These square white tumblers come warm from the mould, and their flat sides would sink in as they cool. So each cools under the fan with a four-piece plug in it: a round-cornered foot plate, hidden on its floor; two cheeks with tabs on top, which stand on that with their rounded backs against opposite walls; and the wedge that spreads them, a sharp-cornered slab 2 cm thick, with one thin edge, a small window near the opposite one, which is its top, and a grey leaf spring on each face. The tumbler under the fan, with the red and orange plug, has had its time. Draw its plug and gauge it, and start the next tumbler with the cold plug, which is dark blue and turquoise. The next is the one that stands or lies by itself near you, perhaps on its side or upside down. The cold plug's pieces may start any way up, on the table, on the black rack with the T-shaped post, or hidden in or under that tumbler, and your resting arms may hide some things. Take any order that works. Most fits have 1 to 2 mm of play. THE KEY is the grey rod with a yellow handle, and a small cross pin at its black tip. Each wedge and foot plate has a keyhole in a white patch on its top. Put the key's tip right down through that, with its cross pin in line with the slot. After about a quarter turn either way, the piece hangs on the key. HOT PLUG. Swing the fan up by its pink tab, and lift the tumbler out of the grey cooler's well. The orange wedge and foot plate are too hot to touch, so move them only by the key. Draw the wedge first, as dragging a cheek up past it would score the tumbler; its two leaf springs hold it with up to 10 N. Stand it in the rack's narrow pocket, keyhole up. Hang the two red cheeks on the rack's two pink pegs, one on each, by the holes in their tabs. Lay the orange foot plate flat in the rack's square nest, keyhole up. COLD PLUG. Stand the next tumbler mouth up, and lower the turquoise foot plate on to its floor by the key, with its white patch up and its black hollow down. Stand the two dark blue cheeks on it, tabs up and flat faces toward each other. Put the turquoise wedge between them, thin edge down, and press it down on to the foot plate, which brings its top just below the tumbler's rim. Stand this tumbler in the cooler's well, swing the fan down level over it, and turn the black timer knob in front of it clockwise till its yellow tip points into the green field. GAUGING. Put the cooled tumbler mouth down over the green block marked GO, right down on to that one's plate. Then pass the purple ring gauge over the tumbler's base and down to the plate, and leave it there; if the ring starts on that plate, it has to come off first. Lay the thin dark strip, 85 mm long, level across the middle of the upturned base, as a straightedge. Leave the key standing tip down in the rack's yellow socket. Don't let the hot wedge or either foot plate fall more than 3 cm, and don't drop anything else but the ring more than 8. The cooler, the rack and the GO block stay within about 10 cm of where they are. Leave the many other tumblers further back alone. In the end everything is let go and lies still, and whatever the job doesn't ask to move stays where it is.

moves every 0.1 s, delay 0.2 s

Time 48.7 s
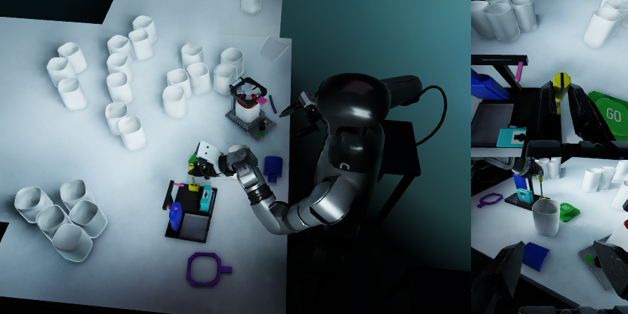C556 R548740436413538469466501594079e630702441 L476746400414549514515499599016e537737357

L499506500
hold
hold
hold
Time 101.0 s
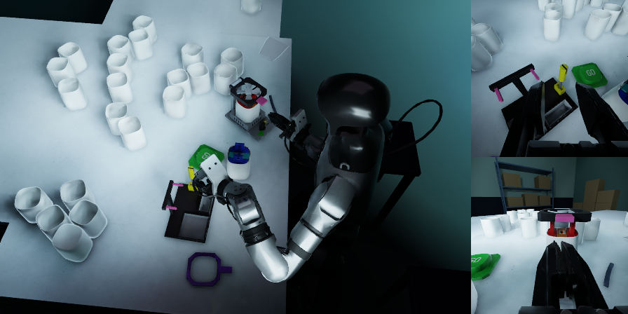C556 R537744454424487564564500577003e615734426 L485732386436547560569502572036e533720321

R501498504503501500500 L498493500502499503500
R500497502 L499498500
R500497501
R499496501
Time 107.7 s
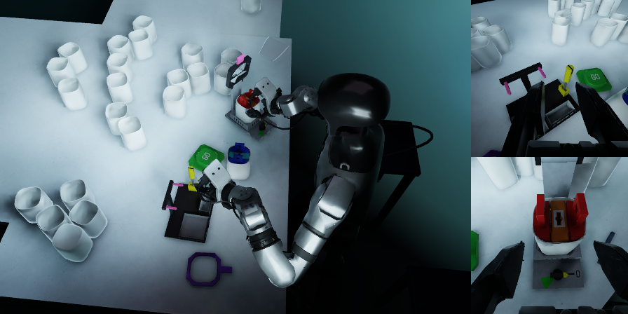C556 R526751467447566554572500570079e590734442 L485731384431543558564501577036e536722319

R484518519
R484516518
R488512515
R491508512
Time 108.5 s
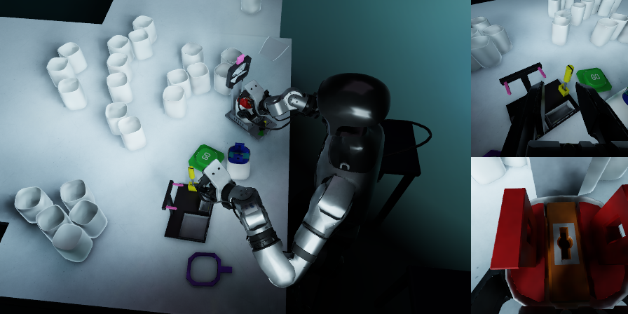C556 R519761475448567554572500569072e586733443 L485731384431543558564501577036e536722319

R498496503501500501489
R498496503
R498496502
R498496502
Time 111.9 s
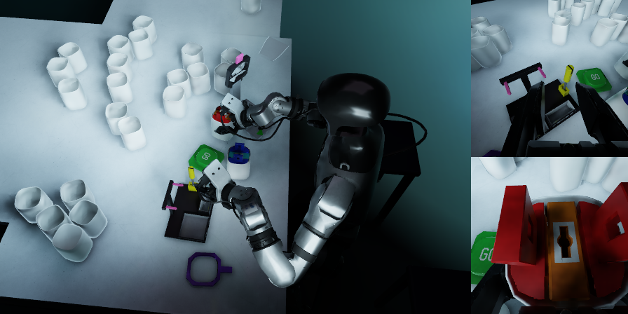C556 R497758454430564533543500590071e573731443 L485731384431543558564501577036e536722319

R501517495
R503514495499499497490
R502510494
R503508495
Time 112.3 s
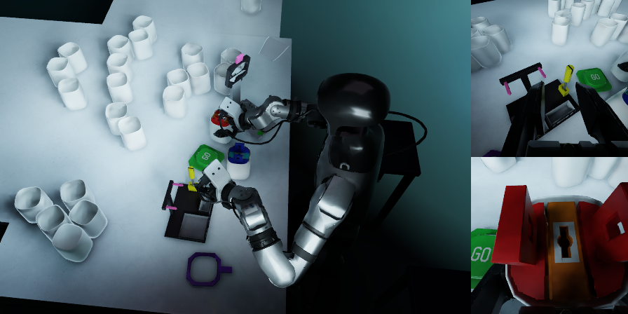C556 R497761454430564532542500591071e573731442 L485731384431543558564501577036e536722319

R503508495
R502507495
R502507495
R502507496e500504495
R502505497
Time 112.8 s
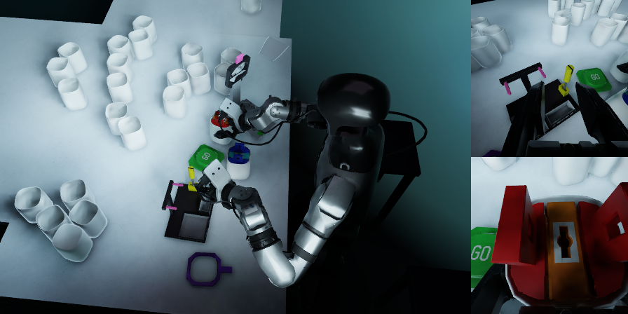C556 R497762453430564532542500591071e573731442 L485731384431543558564501577036e536722319

R501502499
R500499503
hold
hold
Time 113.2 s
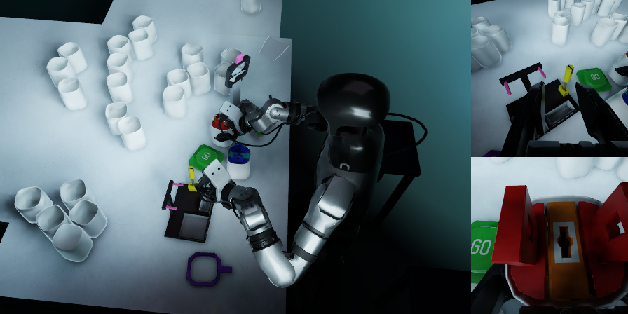C556 R497763452431566530541500591071e573732441 L485731384431543558564501577036e536722319

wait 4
R500501499
R500502499
R500501499500500500514
R500501500500500500509
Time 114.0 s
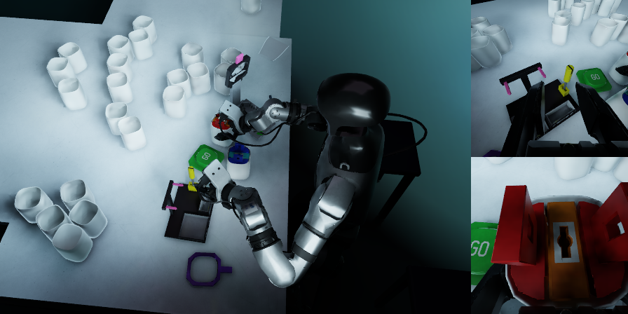C556 R497763453431566531541500591071e573732441 L485731384431543558564501577036e536722319

R501501499500500500507
R503504499
R503504499
R503504499
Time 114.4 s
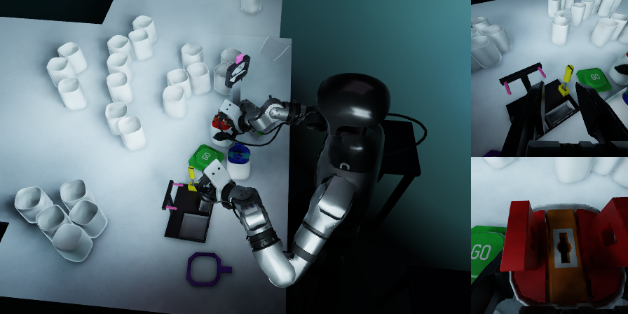C556 R496762453430565532542501591079e573732441 L485731384431543558564501577036e536722319

R502504499
R501503499
R504496498
R506490497
R511480494
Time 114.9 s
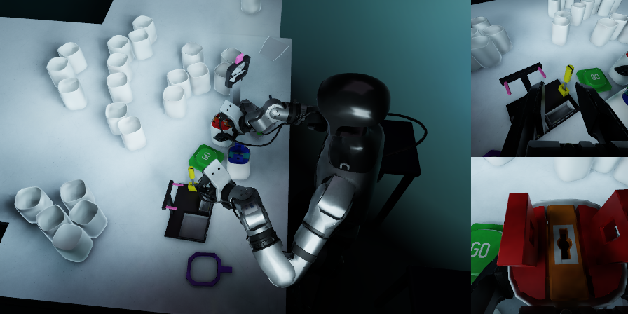C556 R497763452431565531542500591079e573732441 L485731384431543558564501577036e536722319

R514473494
R516472492
R515473492
R511478492500499502500
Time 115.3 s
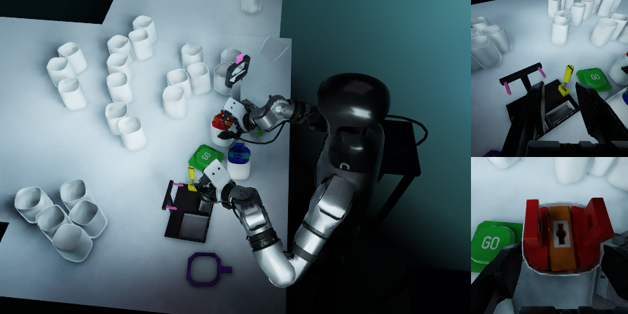C556 R501757451431565532541499591079e575733441 L485731384431543558564501577036e536722319

R507483490500498503500
R505485488501497504500
R505483486501497505500
R507480483502496508500
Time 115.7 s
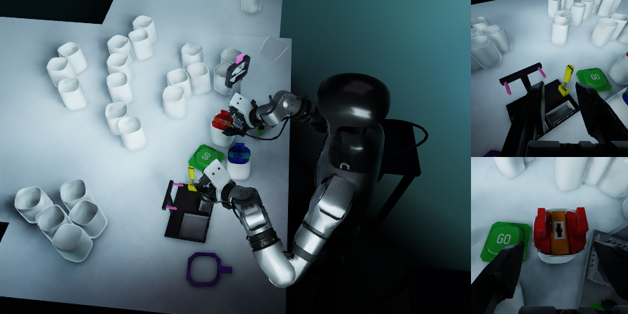C556 R504749448429563532540499591079e576733440 L485731384431543558564501577036e536722319

R508477480502495510500
R507475474502494514500
R505474467500492517500
R502479460496492518500
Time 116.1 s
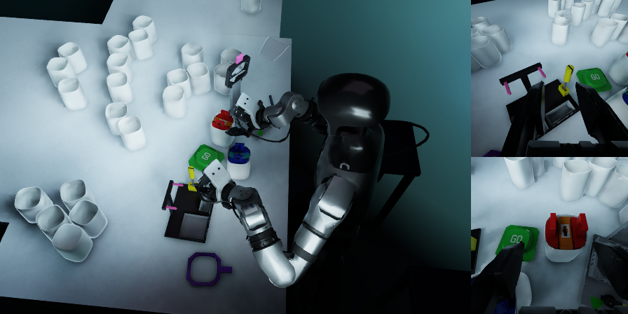C556 R507743443422555531537500593079e579735439 L485731384431543558564501577036e536722319

R498483454492491518500
R502497453494489508500
R507507456498486498500
R512522467504486491500
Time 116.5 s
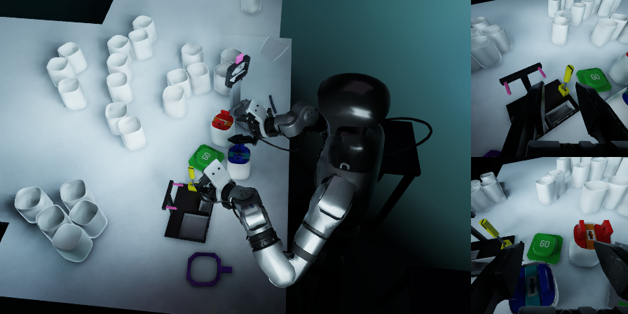C556 R507736428410539519525512596079e584738435 L485731384431543558564501577036e536722319

R515533476507486488500
R518534486508489490500
R519531492507493492500
R513519495503496496500
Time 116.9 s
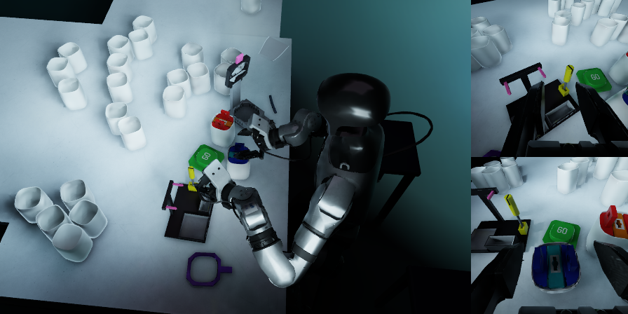C556 R511743420412547509513505599079e586738434 L485731384431543558564501577036e536722319

R505508495
R501501497
R501502497
R502502498
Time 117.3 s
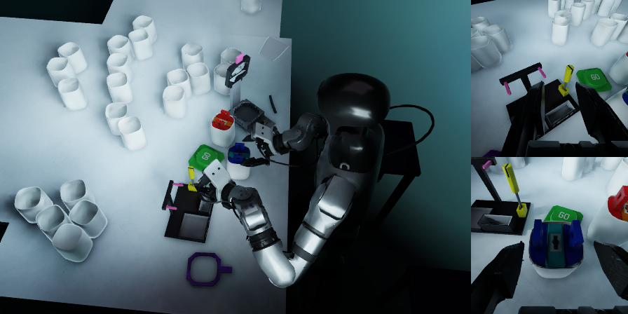C556 R515749419414550507508499600079e591738436 L485731384431543558564501577036e536722319

R502502498
R501502498
hold
hold
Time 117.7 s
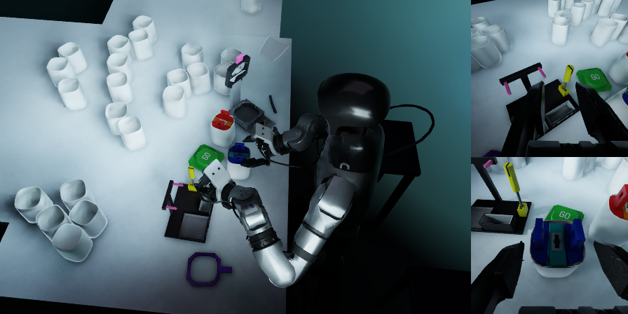C556 R515749418414551507508500600079e591738436 L485731384431543558564501577036e536722319

hold
R495511501499501500500
R489521502
R485528503
R484529502
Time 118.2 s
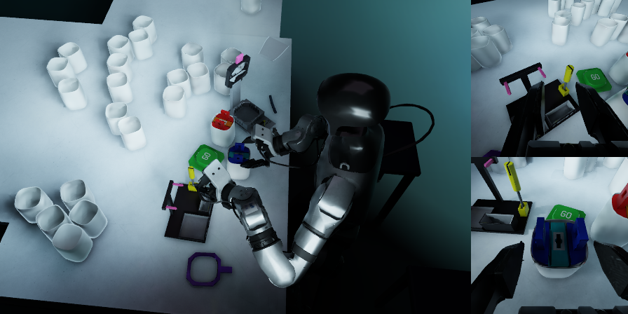C556 R514751418414551507508500600079e591738436 L485731384431543558564501577036e536722319

R486522501
R489516501
R493508501500500501480
R496503500500500501480
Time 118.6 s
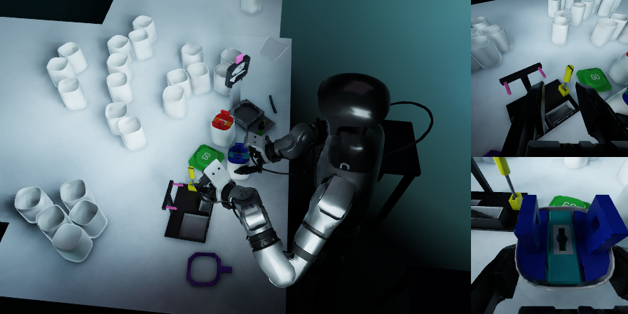C556 R510761419415551507509501600079e590738435 L485731384431543558564501577036e536722319

R498499500500500501489
R498499500500500500489
R498499500500500500489
hold
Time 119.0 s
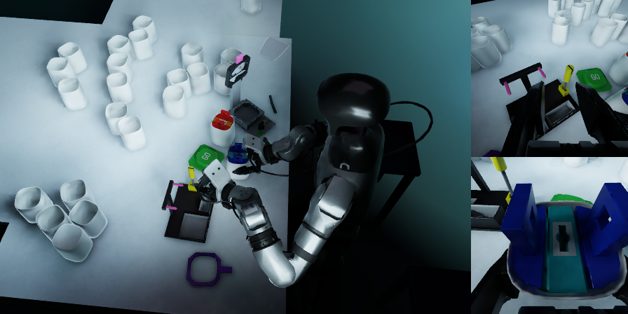C556 R509762419414551507509501600071e590739434 L485731384431543558564501577036e536722319

hold
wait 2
R500495501
R500491500
R500485500
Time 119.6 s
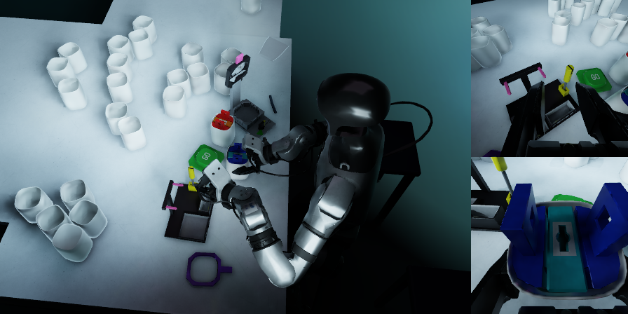C556 R508762419414551507509500600071e589739434 L485731384431543558564501577036e536722319

R499480500
R508473511499505503490
R519470521499509503490
R528470541500517503490
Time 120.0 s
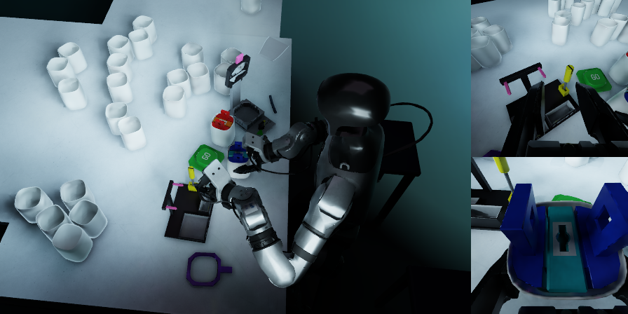C556 R510759419416553507509500600071e590738435 L485731384431543558564501577036e536722319

R529470554500522503490
R523474567500525503490
R516477572500526503490
R507483576501526503490e497497507
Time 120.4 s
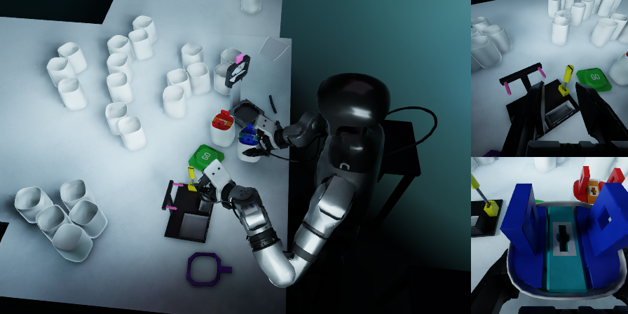C556 R519752433419553524528500596071e596737436 L485731384431543558564501577036e536722319

R501487578500526502490e487498508
R494495575500524501490
R489501570500522501490
R489506554501516500490
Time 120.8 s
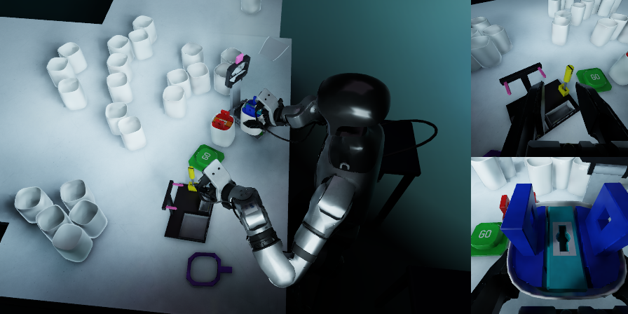C556 R521747457428552547555500584071e596736438 L485731384431543558564501577036e536722319

R490505542502512501490
R494506525502507501490
R497506514502504502490
R498502507502502502490
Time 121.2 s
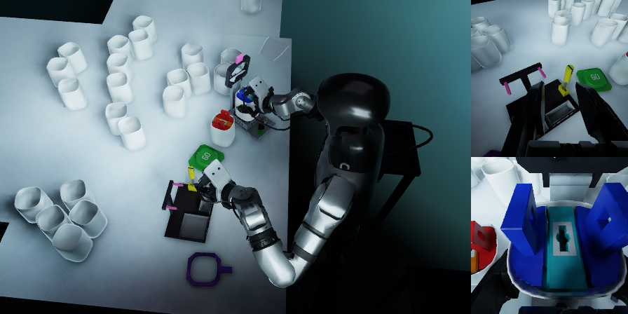C556 R517751474439554558569501572071e589735441 L485731384431543558564501577036e536722319

R498497504502501502490
R499494505502501502490
R499493505503501502490
R499493505503501502490
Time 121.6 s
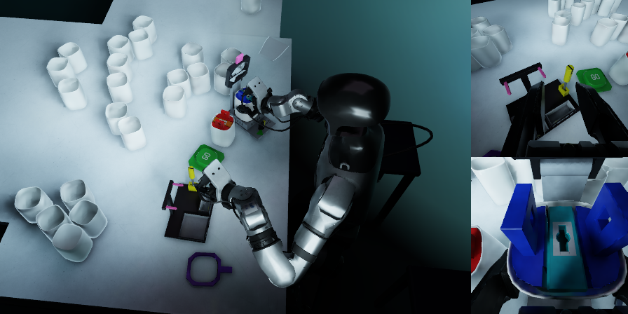C556 R517753475439554558569501572071e589735441 L485731384431543558564501577036e536722319

R499493505503501502490
R499494503
R499496502
R499497501
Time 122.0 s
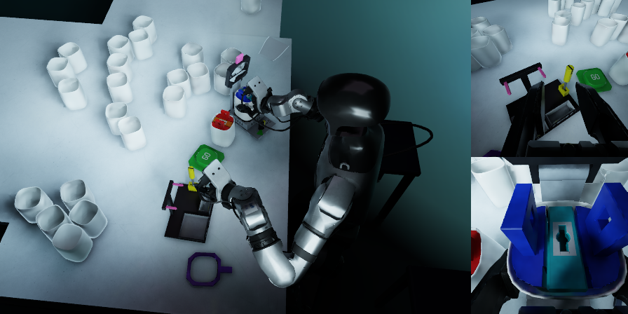C556 R517752475439552559570500572071e589735441 L485731384431543558564501577036e536722319

R499497501
R499498500
hold
hold
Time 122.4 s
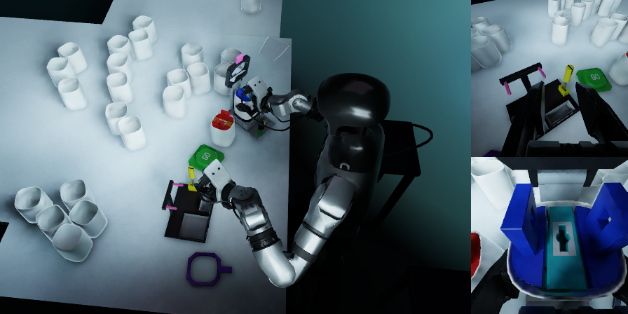C556 R517752476439552560570500571071e589735441 L485731384431543558564501577036e536722319

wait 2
R502502500
R503504499502501499490
R503506499
R503509499
R502510500
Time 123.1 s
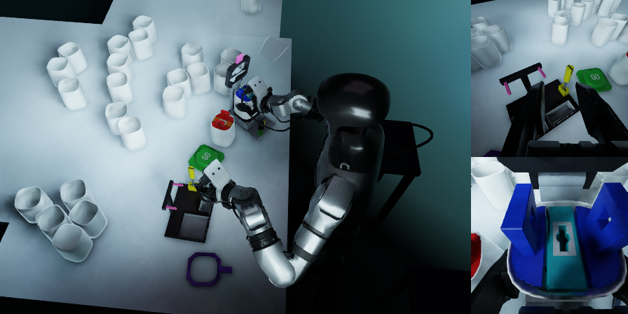C556 R517752476439550561570499571071e589735441 L485731384431543558564501577036e536722319

R502511501
R502509500
R503506500
R502505500
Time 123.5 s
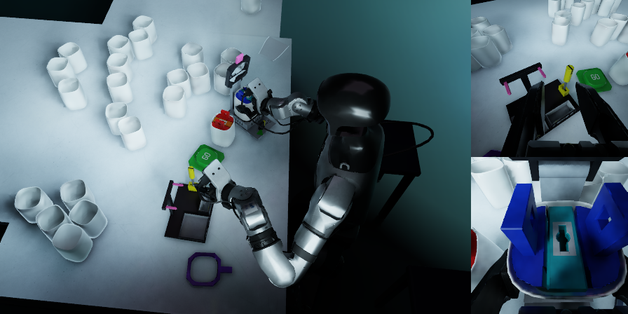C556 R517754476439550562570498571071e589736440 L485731384431543558564501577036e536722319

R502505500
R502504500
R502504500
R502503500
R502503500
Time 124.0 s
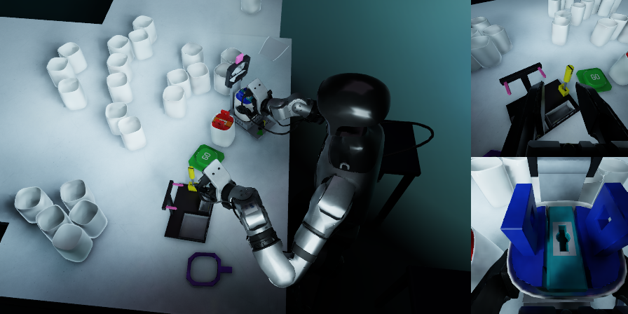C556 R517754476439550562570498571071e590736440 L485731384431543558564501577036e536722319

hold
hold
R500506500
R499511500
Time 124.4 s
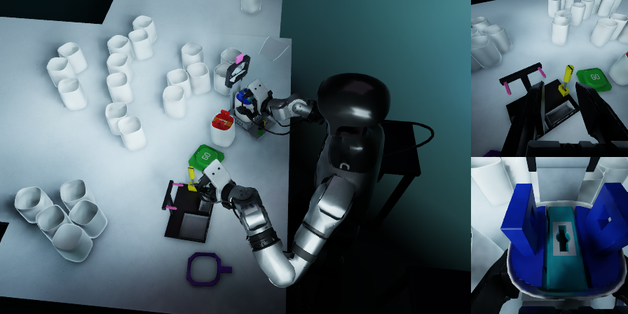C556 R518755476440551562571498571071e590736440 L485731384431543558564501577036e536722319

R499513500
R499511500
R500506501
R500502500
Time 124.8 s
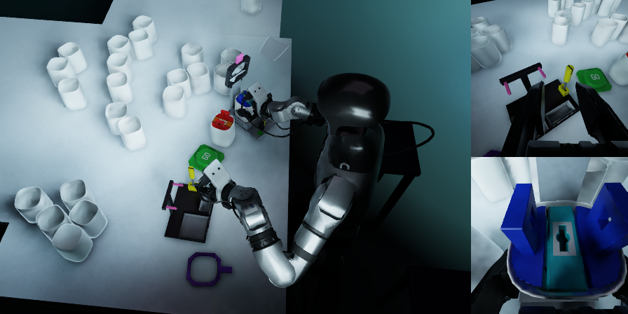C556 R518759476440551562571498571071e590736439 L485731384431543558564501577036e536722319

hold
hold
R500501500500500500514
R500501499500500500510
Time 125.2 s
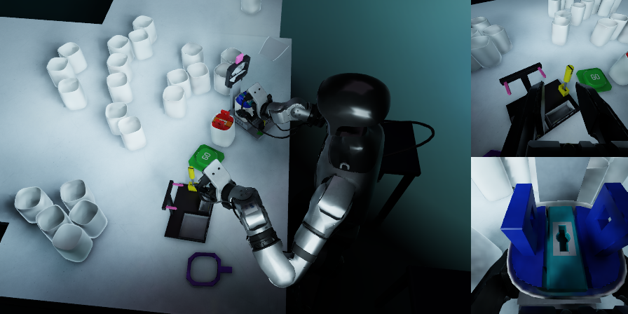C556 R518759476440551562571498571071e590736439 L485731384431543558564501577036e536722319

R500501499500499500507
R501503498
R501503498
R502503500
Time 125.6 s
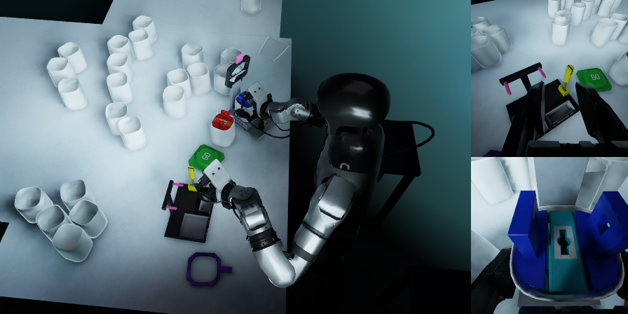C556 R517758476439549562571499570079e590736439 L485731384431543558564501577036e536722319

R501502500
hold
R503497497
R506492495
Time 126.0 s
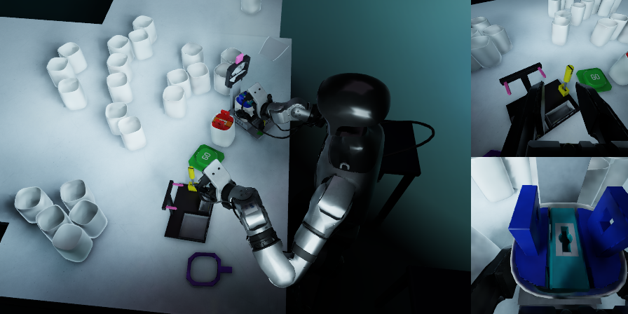C556 R517759476439550561570499571079e591736439 L485731384431543558564501577036e536722319

R510483489
R513476486
R513474486
R513475486
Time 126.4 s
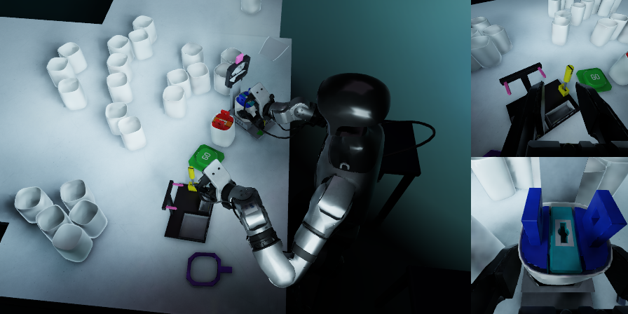C556 R520756473439550561570498571079e592736438 L485731384431543558564501577036e536722319

R511467486503500502500
R510457486506500505500
R505441491510498508460
R501429498512497510460
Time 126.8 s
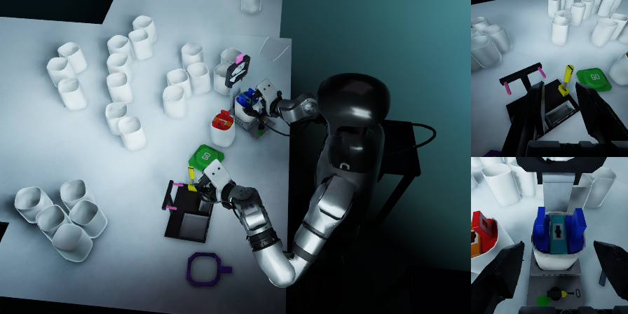C556 R524746469438548563570497571079e594736439 L485731384431543558564501577036e536722319

R496425508511495509460
R493428515509493507460e471471534
R487434522502490503472e476455542
R482440527496488500489
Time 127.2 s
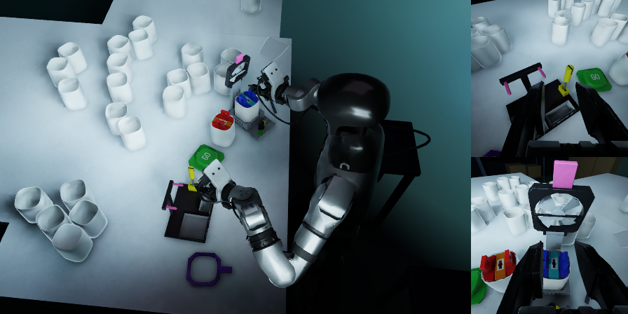C556 R523720469431529566567494574026e588731446 L485731384431543558564501577036e536722319

R473471529490488497500
R466501527486490496500
R477514521490496496500e493491503
R491509514496500497500e500494503
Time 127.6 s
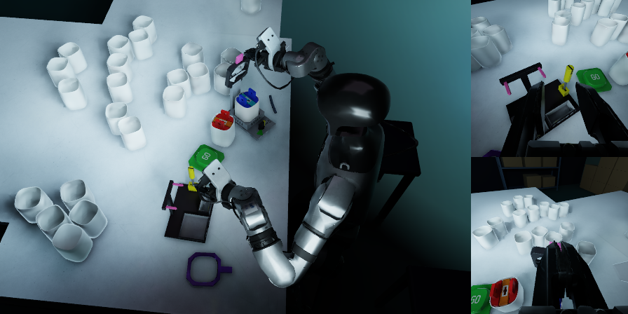C556 R515701477421529554556495583003e581716458 L485731384431543558564501577036e536722319

R498503504
R499500502
R500500502
R500499503
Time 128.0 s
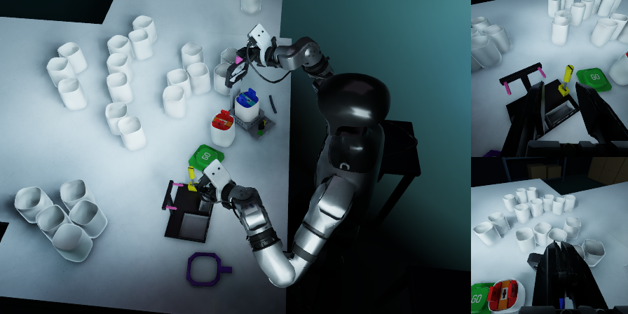C556 R511704480421534551553497585003e579714458 L485731384431543558564501577036e536722319

R500499502
R500499502
R500498501
R500498501
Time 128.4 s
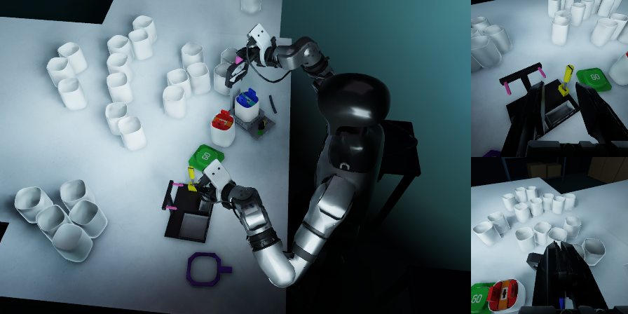C556 R511705481421535551554498584003e579714458 L485731384431543558564501577036e536722319

hold
hold
hold
hold
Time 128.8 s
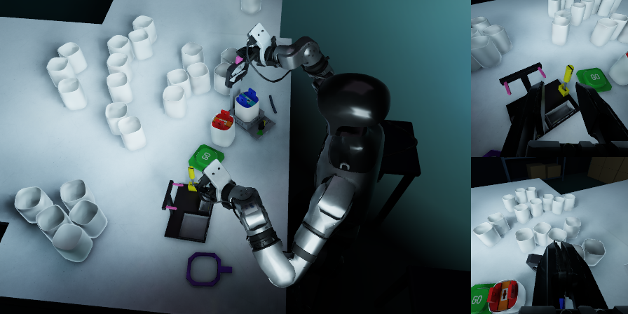C556 R511705481421535551554498584003e579714458 L485731384431543558564501577036e536722319

R499506499499499500500
R497512498
R509517489
R520516478
R527523470
R528530470499497497500
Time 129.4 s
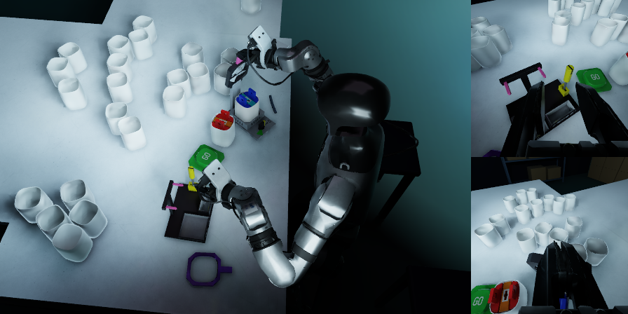C556 R513707479420532551555501584003e582718456 L485731384431543558564501577036e536722319

R525536472499497497500
R523542474499497496500
R520540479
R517533484
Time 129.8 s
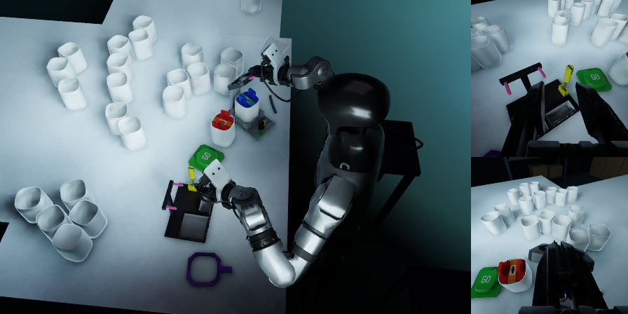C556 R521716470420535549553502585003e589726451 L485731384431543558564501577036e536722319

R512535488
R508537489
R503530492e529501481
R501521493e521498490
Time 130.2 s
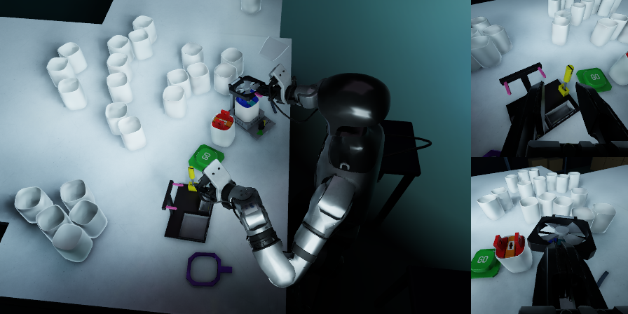C556 R528730465421536550554502584003e599735439 L485731384431543558564501577036e536722319

R499511494
R500507494
R500505495
R501505495
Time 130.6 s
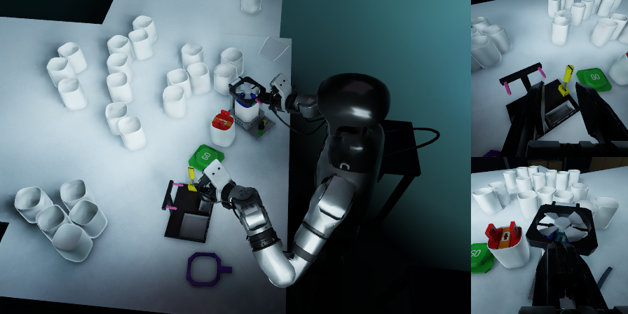C556 R528736465421533551554500584003e606735435 L485731384431543558564501577036e536722319

R501505495
R501505495
R501505495
R501505496
